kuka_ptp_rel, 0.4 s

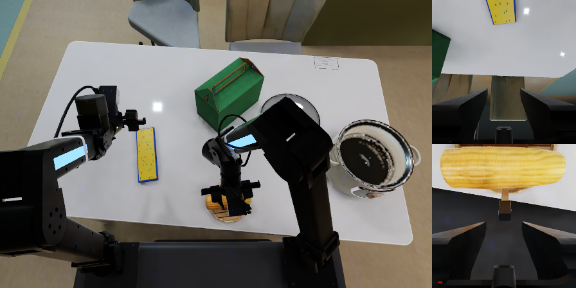R joints 41 124 59 -48 -12 -148, 143 -57 108, -49 -3 -87, 10 -100 -2, 45. L joints 4 93 38 11 7 3, 394 256 239, 70 -3 -72, 4 100 -1, 49. Camera -3 -4 912, 40 -2 -92, -4 -100 0

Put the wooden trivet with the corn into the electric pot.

R: PTP_REL {A1 0.30, A2 4.00, A3 -1.39, A4 5.46, A5 -0.14, A6 0.32}
R: GRIP(44.4)
L: GRIP(50.0)
